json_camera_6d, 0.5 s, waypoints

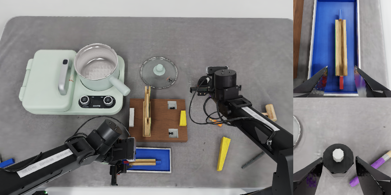R 234 -57 872, -3 -37 93, 100 -2 3, 45. L -57 212 787, 51 37 77, 0 90 -43, 33. Camera 849, 3 -44 -90
{"right": {"position": [0.234, -0.057, 0.872], "rotation": [-0.004, -0.927, -0.374, 1.000, -0.015, 0.027], "gripper": 0.045}, "left": {"position": [-0.057, 0.212, 0.787], "rotation": [0.858, -0.220, -0.464, -0.002, 0.902, -0.431], "gripper": 0.033}}

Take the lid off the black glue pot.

{"right": {"position": [0.231, -0.067, 0.899], "rotation": [-0.007, -0.928, -0.372, 0.999, -0.024, 0.040], "gripper": 0.043}, "left": {"position": [-0.044, 0.225, 0.812], "rotation": [0.859, -0.229, -0.458, 0.007, 0.900, -0.436], "gripper": 0.032}}
